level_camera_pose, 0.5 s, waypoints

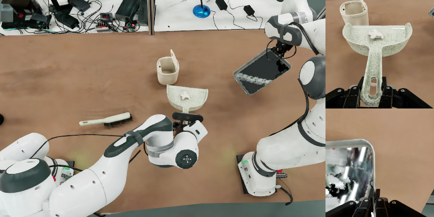R 661 880 742, 30 95 -12, 91 -24 35, 6. L 116 916 360, 11 74 67, 99 -2 -13, 28. Camera 1133, 1 90 43, 100 -1 0
R665720436530595488591476535006 L529729340511574567599498487028

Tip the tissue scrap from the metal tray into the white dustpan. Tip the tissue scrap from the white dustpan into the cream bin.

R680728439514598490596489525000 L512722346509576564599499486000
